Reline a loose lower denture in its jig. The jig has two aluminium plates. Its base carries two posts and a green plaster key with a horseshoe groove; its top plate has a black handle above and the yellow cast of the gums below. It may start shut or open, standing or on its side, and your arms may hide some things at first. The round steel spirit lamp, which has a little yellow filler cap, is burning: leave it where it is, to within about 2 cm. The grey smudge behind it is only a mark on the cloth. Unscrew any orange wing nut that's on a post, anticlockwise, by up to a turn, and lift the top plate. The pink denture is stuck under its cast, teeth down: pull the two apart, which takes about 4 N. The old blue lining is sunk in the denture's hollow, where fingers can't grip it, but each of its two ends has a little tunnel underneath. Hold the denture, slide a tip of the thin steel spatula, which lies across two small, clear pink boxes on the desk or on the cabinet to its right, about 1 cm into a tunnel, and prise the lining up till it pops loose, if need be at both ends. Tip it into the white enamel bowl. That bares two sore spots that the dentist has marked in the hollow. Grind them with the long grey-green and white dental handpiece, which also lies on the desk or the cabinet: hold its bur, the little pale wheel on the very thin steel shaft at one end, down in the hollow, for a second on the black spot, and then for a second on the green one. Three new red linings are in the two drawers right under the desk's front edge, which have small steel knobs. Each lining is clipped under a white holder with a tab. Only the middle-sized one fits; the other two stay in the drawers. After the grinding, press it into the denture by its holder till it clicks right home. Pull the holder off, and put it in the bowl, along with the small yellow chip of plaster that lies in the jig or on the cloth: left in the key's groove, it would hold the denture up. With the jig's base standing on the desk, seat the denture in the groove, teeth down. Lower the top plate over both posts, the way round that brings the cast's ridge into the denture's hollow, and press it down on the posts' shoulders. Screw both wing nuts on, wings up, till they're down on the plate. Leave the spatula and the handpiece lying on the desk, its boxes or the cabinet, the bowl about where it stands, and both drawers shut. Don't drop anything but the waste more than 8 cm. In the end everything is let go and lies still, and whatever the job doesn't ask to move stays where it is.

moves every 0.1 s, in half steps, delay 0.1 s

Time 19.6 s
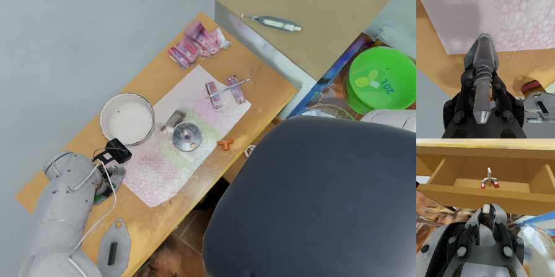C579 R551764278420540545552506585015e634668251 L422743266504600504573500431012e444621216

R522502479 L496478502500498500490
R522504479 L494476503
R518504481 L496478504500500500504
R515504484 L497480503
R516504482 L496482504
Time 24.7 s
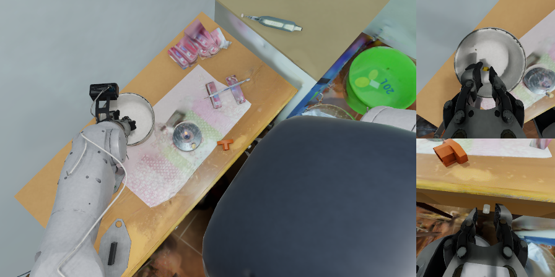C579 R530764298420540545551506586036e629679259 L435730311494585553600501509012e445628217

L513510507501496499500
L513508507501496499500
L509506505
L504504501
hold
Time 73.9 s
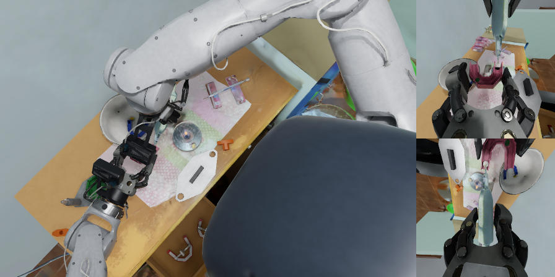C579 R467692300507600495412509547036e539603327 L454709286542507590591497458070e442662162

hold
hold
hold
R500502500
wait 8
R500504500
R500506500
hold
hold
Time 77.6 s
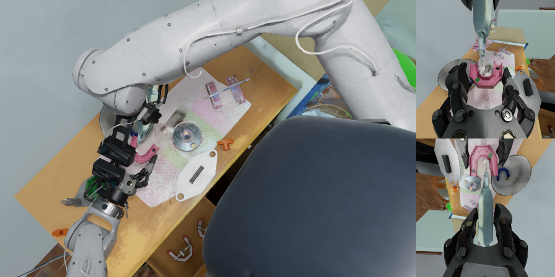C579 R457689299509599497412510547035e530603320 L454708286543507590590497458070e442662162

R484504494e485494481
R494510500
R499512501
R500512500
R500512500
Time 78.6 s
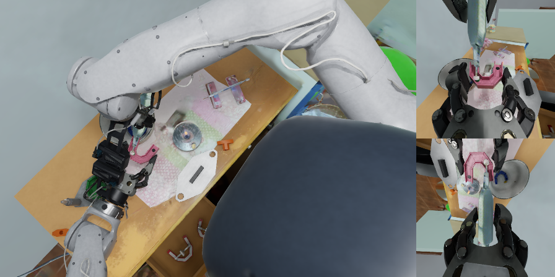C579 R454693298510599497412510547035e526605317 L454709286542507590591497458070e442662162

R500500500
hold
R500502500
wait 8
R501502501
R501504501500498500490
R501504501
hold
hold
hold
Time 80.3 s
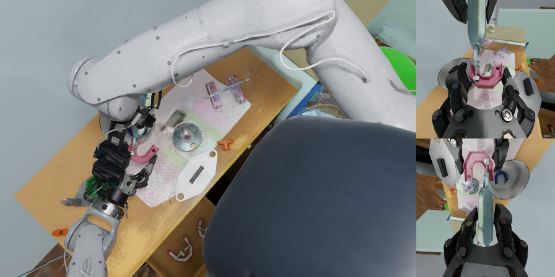C579 R454694298510599497412510546035e527605318 L453709286542507590591497458070e442662162

hold
R501502499
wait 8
R500482500
R500462500
R516466523493500505490
R533480547486500509490 L499506499
R546496565483502509490 L499506499
R546504562482502511490 L499506499
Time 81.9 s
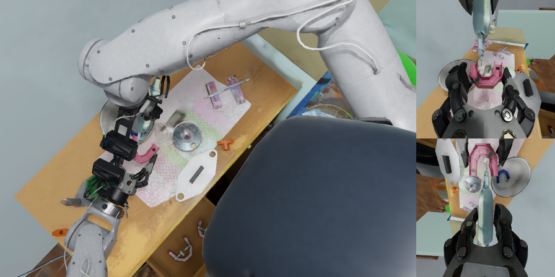C579 R459690302507599490411511544035e534604323 L454708286543507590590498458070e442662162

R539522555482502511490e575546567 L499504499
R533538550481504509490e566562561
R524544536481504509490
R518542530485502508490
R515544525485500508490
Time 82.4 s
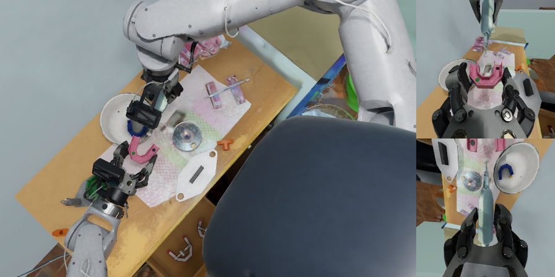C579 R467698314498597475411510544035e550615337 L454709286542507590591497458070e442662162

R512548528485502508490
R514554532485504508490
R514558532485502508490
R514562532483502506490
R512562531482504508490
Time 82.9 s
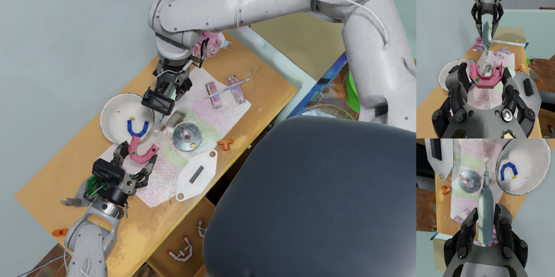C579 R470713320491591460410509542035e557628342 L454709286542507590591497458070e442662162

R512564531482504508490
R517566535486502506490
R518566536487502505490
R515566531483502506490
R515566531486502506490
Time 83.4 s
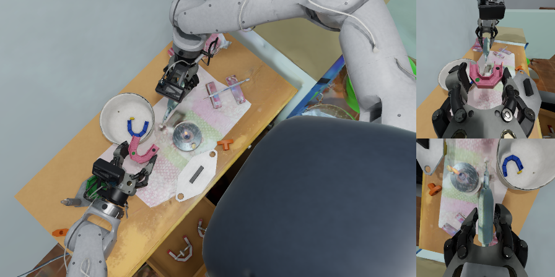C579 R473728327483582446409508541035e557636342 L454709286542507590591497458070e442662162

R512558528489502503490
R505540518492502503490e474516490
R500532511e470504491
R503530511
R499524510500500500490
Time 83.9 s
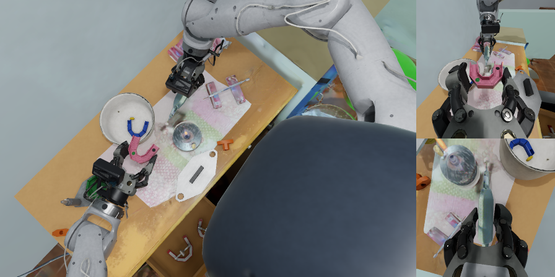C579 R475739330480578441410509542035e554642340 L454709286542507590591497458070e442662162

R500522506
R499518507e477500492
R497514506e476496491
R497510509
R495506506
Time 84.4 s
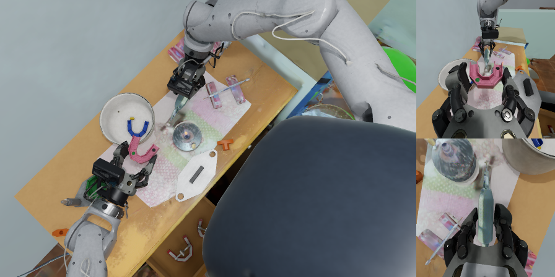C579 R476744331480577440410509542035e550644338 L454709286542507590591497458070e442662162

R496510504
R497512503
R499506504501500501521e484494494
R499500504501500501521e487490496
R503500506501498499518
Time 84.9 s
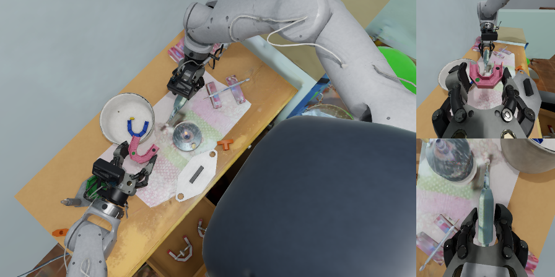C579 R476746331479577440410508542052e548645337 L454709286542507590591497458070e442662162

R496496504
R499500504
hold
hold
hold
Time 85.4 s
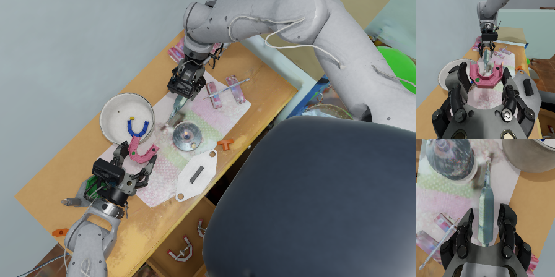C579 R475746331480577440409508542055e548643338 L454709286542507590591497458070e442662162

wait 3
R500454492
R502410483503500500500
R504392457503498503479
R507398433501498501479
R508428423501498501475
R509454432501498501486e516444501
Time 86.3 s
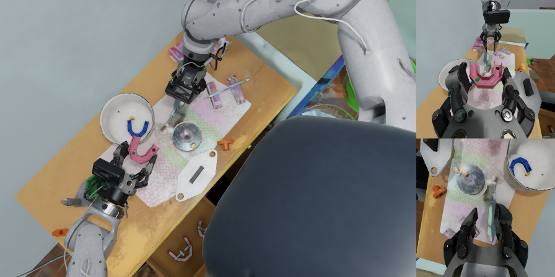C579 R477726319481579442409508541030e556628342 L454709286542507590591497458070e442662162

R513468433500498500493e507452495
R512478440503496500500
R511486442
R512492440503498500500
R512494437
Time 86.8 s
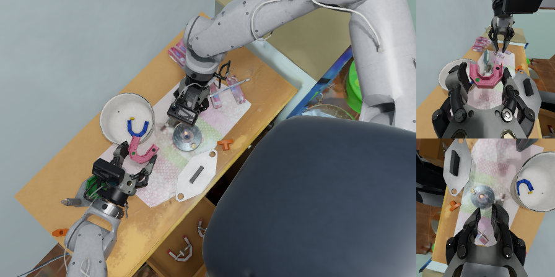C579 R479721305482580443409508540023e558620341 L454709286542507590591497458070e442662162

R512496432501496499500
R513500430
R513500427
R513500425501498499500
R511500423
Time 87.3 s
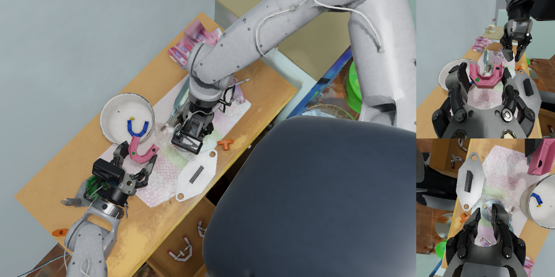C579 R483722287483581444409508540023e556617340 L454709286542507590591497458070e442662162

R511500423501496501500
R513500425501496499500
R515502422e477516495
R513504425500496500500e477520495
R514504423500496500500
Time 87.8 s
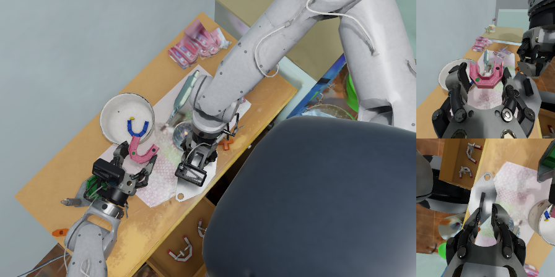C579 R485722269484582445408508538023e549618338 L454709286542507590591497458070e442662162

R513508427
R514512429501496499500
R515518434
R513518436e464532486
R513526436500498497500e464540483
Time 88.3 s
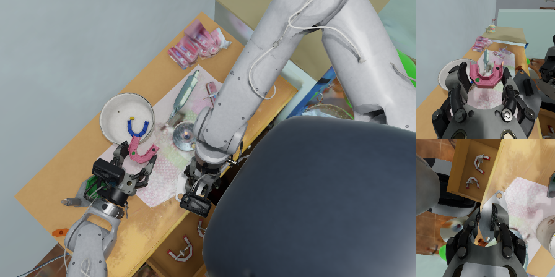C579 R487725255485583447407507537023e541622335 L454709286542507590591497458070e442662162

R514532432500496497500
R513540436
R511546442501498499500
R511552447
R512556449501496499500
